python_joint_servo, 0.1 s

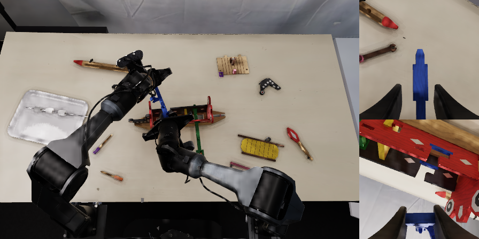R joints 63 107 -69 -59 45 -104, 309 25 141, 75 7 -66, -34 89 -30, 26. L joints -34 106 -86 21 46 -68, 424 84 178, 55 -6 -83, 32 -91 28, 29. Camera 7 2 933, 34 -2 -94, 0 -100 2
right.servo_j([1.108, 1.867, -1.205, -1.030, 0.780, -1.807])
right.gripper.move(0.026)
left.servo_j([-0.594, 1.855, -1.493, 0.360, 0.810, -1.189])
left.gripper.move(0.029)

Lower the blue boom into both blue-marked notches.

right.servo_j([1.192, 1.841, -1.136, -1.016, 0.808, -1.618])
right.gripper.move(0.000)
left.servo_j([-0.577, 1.806, -1.477, 0.311, 0.828, -1.001])
left.gripper.move(0.030)
